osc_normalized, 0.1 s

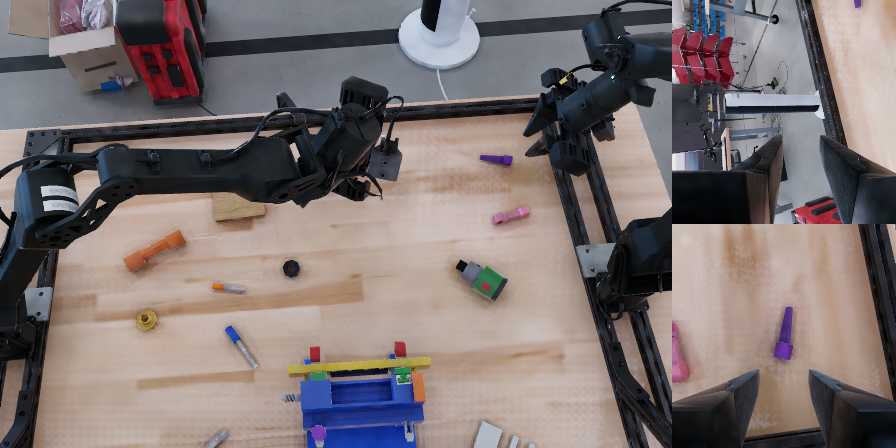R 259 -367 65, 6 48 -87, 99 -13 -1, 36. L 251 -105 160, 71 -54 -45, -43 17 -89, 25. Camera -271 -10 904, 44 -3 -90, -8 -100 -1

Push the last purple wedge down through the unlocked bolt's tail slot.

[0.003, 0.009, -0.014, 0.000, -0.005, -0.001, 0.08, -0.085, -0.087, -0.066, -0.013, 0.033, -0.077, 0.39]
